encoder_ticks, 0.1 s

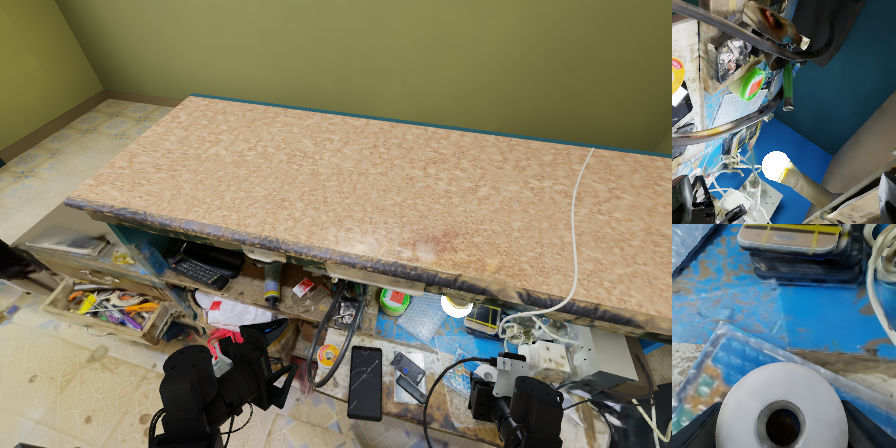R joints -25 57 6 11 0 0, 235 -340 19, 69 -32 -66, -42 -91 0, 55. L joints -11 81 43 10 40 -97, 359 52 165, 53 -76 -38, 57 -1 82, 92. Camera 128 22 733, 65 -18 -74, -27 -96 0
1760,2702,2111,2172,2045,2045,55,1926,2974,2533,2156,2505,939,92

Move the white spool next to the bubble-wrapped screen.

1760,2701,2111,2172,2045,2045,45,1926,2974,2533,2156,2505,939,92
